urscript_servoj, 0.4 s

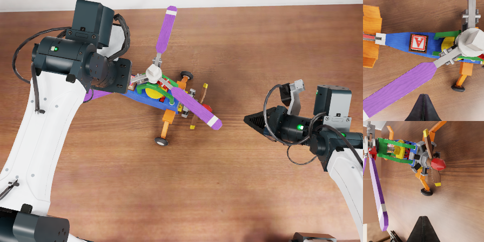R joints -5 75 42 -23 -52 26, 301 -140 173, 42 76 -49, 0 -54 -84, 0. L joints -14 96 100 -70 -1 0, 376 158 254, 38 -8 -92, -22 -97 0, 0. Camera 24 20 904, 36 0 -93, -3 -100 -1
servoj([-0.0904, 1.3005, 0.7375, -0.3931, -0.9143, 0.4584]) # right
rq_move(255) # right
servoj([-0.2426, 1.6833, 1.7398, -1.2254, -0.0121, -0.0085]) # left
rq_move(255) # left

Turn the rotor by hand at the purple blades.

servoj([-0.1967, 1.7557, 1.7395, -1.1390, -0.0056, 0.0076]) # left
